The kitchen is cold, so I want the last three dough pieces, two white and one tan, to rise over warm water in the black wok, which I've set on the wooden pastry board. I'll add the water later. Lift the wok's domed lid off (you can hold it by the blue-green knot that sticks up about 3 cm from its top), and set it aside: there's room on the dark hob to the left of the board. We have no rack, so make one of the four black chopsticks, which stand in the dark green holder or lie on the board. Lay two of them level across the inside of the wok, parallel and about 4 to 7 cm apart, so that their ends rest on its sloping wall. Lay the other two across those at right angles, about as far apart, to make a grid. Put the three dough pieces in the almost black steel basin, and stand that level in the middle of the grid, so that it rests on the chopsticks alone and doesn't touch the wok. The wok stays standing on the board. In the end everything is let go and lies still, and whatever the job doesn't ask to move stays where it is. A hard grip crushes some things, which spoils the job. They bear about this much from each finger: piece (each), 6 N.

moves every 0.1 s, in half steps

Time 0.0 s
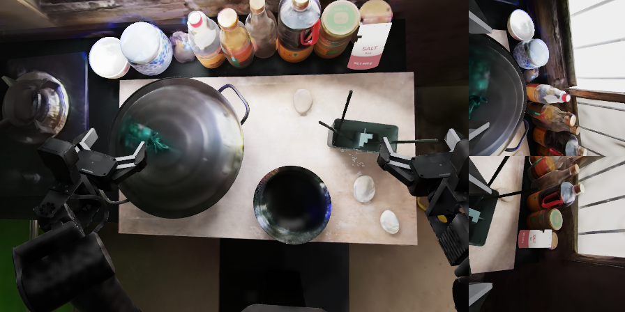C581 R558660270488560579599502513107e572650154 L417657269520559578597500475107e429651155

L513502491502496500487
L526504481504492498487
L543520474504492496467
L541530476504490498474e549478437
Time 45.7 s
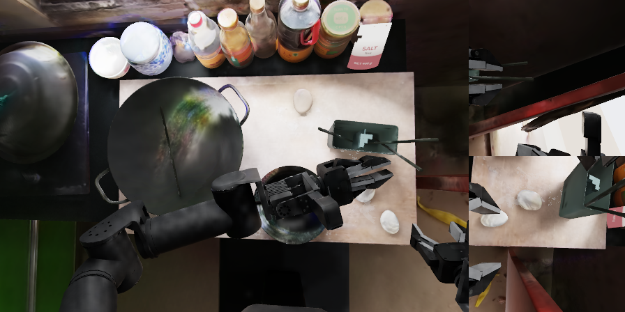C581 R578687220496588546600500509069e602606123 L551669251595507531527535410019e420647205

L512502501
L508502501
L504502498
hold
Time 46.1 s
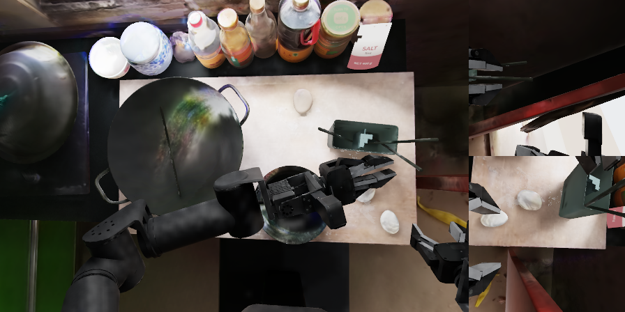C581 R578687220496588546600500509069e602606123 L552669252595507531526535410019e422647205

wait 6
L517504506
L531506511
L533502509
L527502509
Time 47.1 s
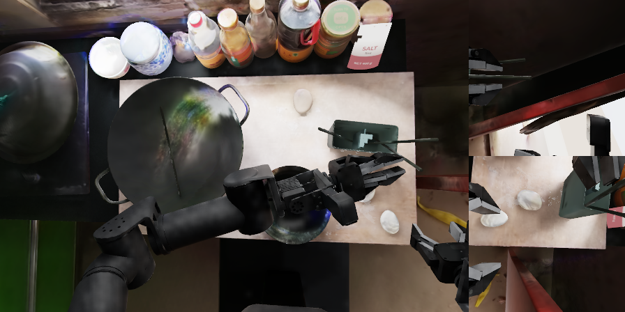C581 R578687220496588546600500509069e602606123 L558670253595507530526536410019e426648207

L521502506
L517502506
L516502504
L514500503
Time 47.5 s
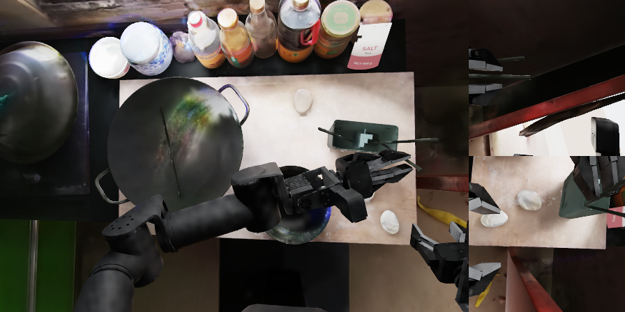C581 R578687220496588546600500509069e602606123 L561671254595508531526536410019e430649208

L512498503
L512500503
L512500503
L508498503500500502500
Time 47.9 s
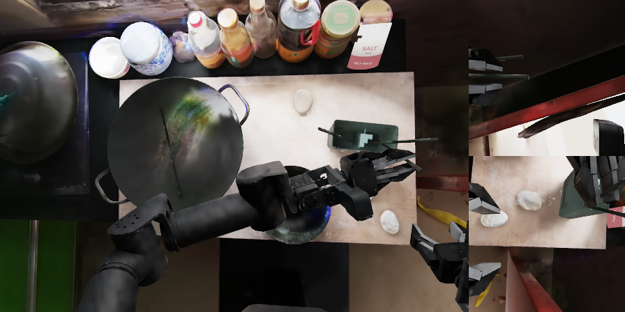C581 R578687220496588546600500509069e602606123 L563671255595508531526536410019e432649208

L502498500500500502481
L500496498500500500481
L500498500500500498490
hold
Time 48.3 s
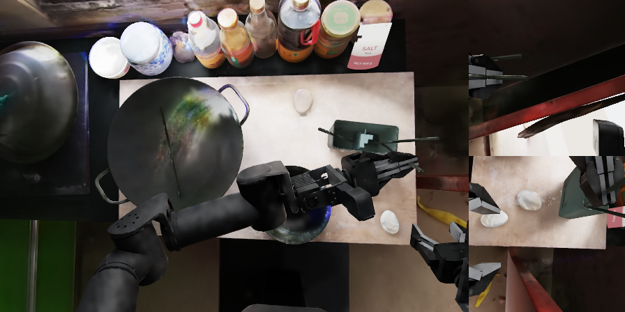C581 R578687220496588546600500509069e602606123 L564671255595508530526536410005e432649209

hold
hold
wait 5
L503474492
L504450484
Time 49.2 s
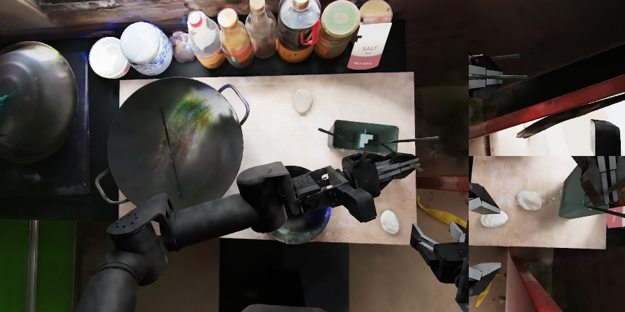C581 R578687220496588546600500509069e602606123 L564668254595508531526536410005e432649209

L507414475
L505396472
L505380468
L505380468
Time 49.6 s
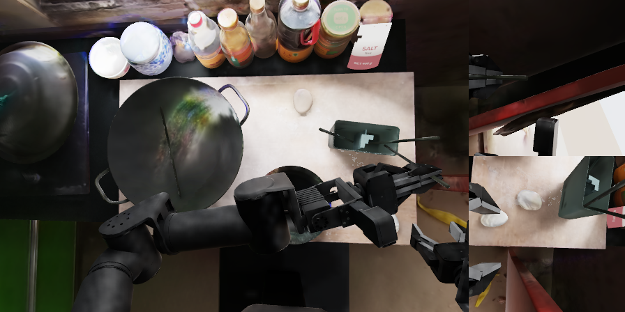C581 R578687220496588546600500509069e602606123 L565648248595509531526535410005e429648209

L482388480496496500496
L459396490492492501496e491502491
L441434506490490503496e476504479
L432472515486490503496
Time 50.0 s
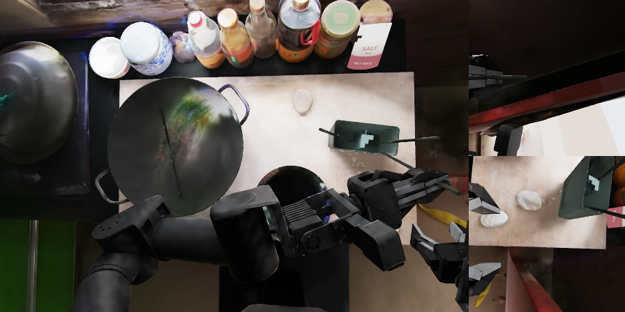C581 R578687220496588546600500509069e602606123 L557632247593513535530530409005e427648209

L427494523485488505496
L452494515492492503496
L452498515490490503496
L438504518483488504496
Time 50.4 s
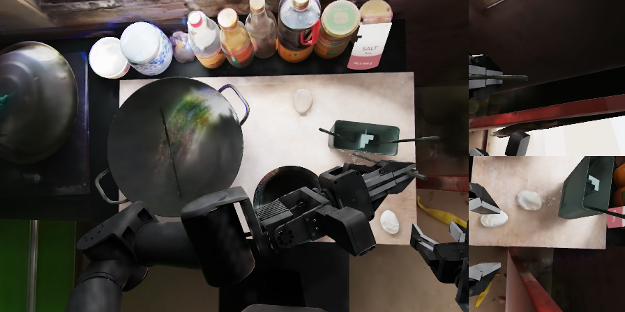C581 R578687220496588546600500509069e602606123 L545631251590519540536522409005e421647205

L427502523483486504496
L454500515492490503496
L456510516487488505496e499510470
L442522516477484508496e506516458
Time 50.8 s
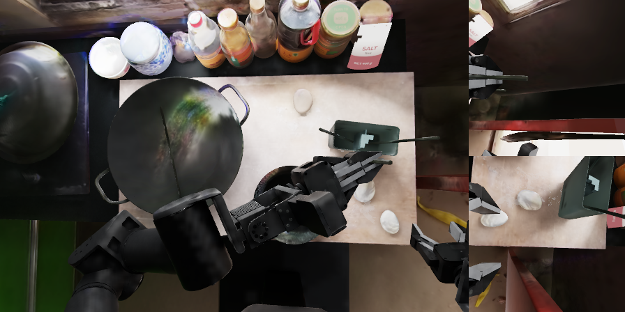C581 R578687220496588546600500509069e602606123 L534634255585528545543514411005e418648199

L450514513481486504496
L450514515481482504496
L442524516475480505496
L456514514484486502496
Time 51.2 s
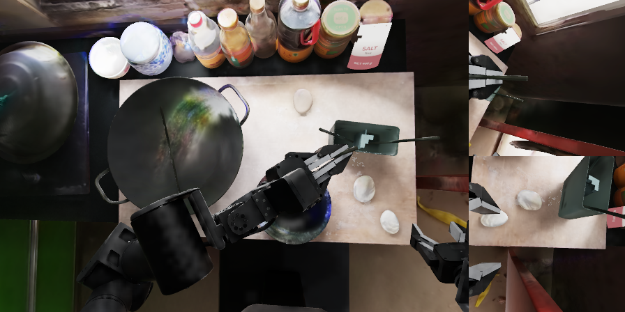C581 R578687220496588546600500509069e602606123 L523638258578538550553503415005e422651193

L454516515483484504496
L444526514475480507496
L458514514484484502496e522506496
L458512516484484502496e524506500
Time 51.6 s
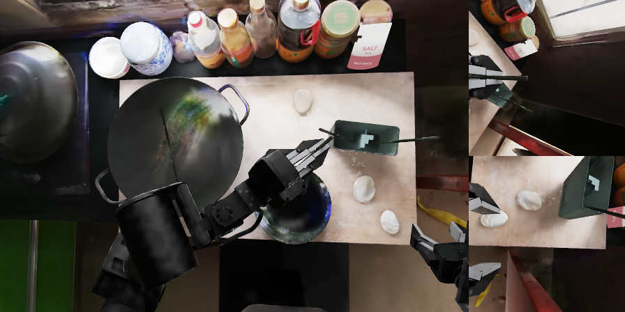C581 R578687220496588546600500509069e602606123 L514642260570548552562494422005e427653191

L437528522477480510496
L454514519483484504496
L443518526481482506496
L435528525477480508496
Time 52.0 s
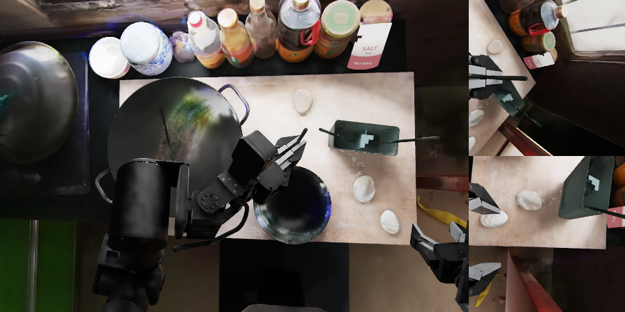C581 R578687220496588546600500509069e602606123 L505647262562559552571485431005e426652194

L447524525483484508496e457482528
L450522521481484508496e439474526
L440528518477482510496
L452524519483486508496
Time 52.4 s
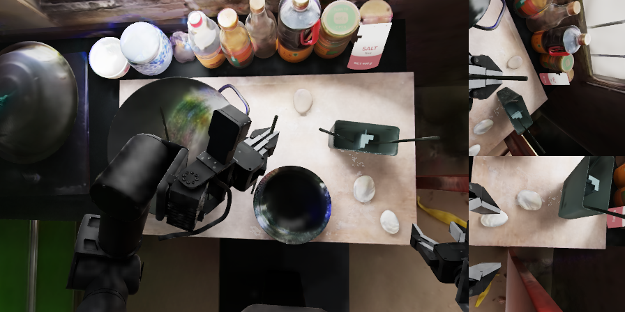C581 R578687220496588546600500509069e602606123 L494651266552569549580480443005e416647199

L454522515483486506496e432462517
L442526516477482508496e420450520
L446524515485488510496
L452522515483488508496
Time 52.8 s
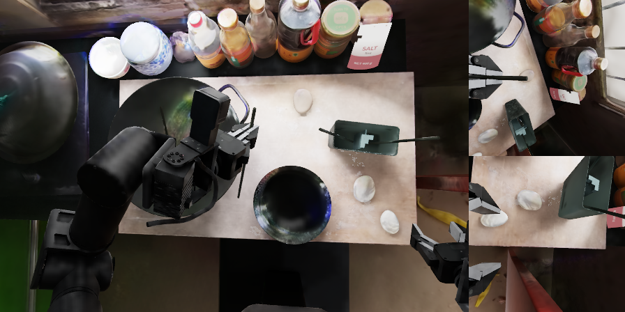C581 R578687220496588546600500509069e602606123 L484656268545578544586476455005e404640202

L444526514477482508496
L452520517483486508496e454458513
L454520513483486508496e450452517
L440524516477482510496
